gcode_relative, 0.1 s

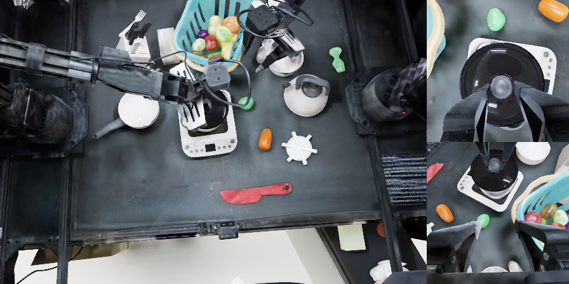R 77 -85 168, -34 52 -79, 84 55 0, 48. L -10 36 121, 13 -42 -90, -97 -25 -2, 26. Camera -266 26 828, 22 -1 -98, -7 -100 -1

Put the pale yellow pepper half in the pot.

T1 G91 G1 X0.0 Y0.0 Z0.0 A0.0 B0.0 C0.0 S47.3
T2 G91 G1 X-0.1 Y0.3 Z-0.5 A0.1 B-0.1 C-0.1 S13.6
